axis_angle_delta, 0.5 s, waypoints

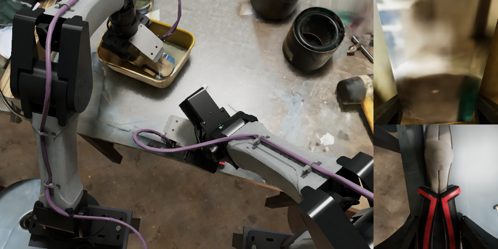R 194 -4 16, 6 24 -97, 97 -25 0, 38. L 434 199 15, 2 5 -100, -92 39 0, 65. Camera 33 2 785, 27 4 -96, 13 -99 0

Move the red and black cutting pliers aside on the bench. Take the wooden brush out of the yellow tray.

right position: 0.2 -3.4 3.9; rotation: -0.10 0.17 0.98 0.9; gripper: 0.0
left position: 0.0 0.0 5.6; rotation: -0.88 0.48 0.00 0.1; gripper: 2.4
